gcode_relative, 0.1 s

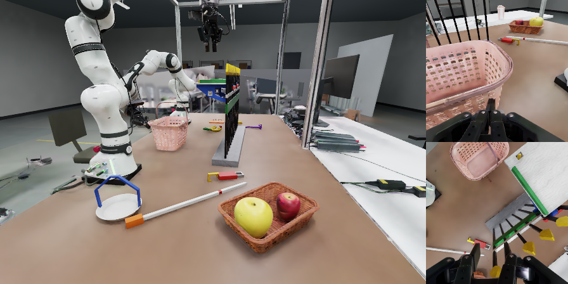R 395 -264 574, 3 4 -100, 63 78 5, 40. L -25 -157 150, 79 -35 -50, -42 -91 -2, 0. Camera 556 -1301 454, -14 94 -32, 99 14 0

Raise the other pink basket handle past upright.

T1 G91 G1 X0.0 Y0.0 Z0.0 A0.0 B0.0 C0.0 S40.0
T2 G91 G1 X-0.2 Y0.0 Z4.9
